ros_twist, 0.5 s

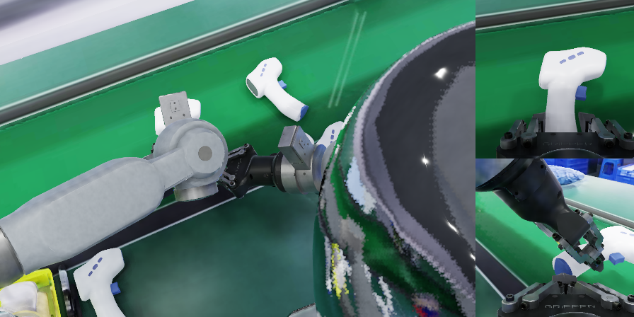R 501 12 70, 54 72 -44, 80 -60 0, 0. L 561 24 63, 60 -5 -80, -8 -100 0, 41. Camera -45 121 971, 51 -18 -84, -33 -94 0

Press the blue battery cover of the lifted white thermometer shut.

right_twist: {linear: {x: -0.006, y: 0.000, z: 0.000}, angular: {x: 0.00, y: 0.00, z: 0.00}}
right_gripper: {position: 0.000}
left_twist: {linear: {x: 0.002, y: 0.002, z: -0.001}, angular: {x: 0.00, y: 0.00, z: 0.00}}
left_gripper: {position: 0.000}
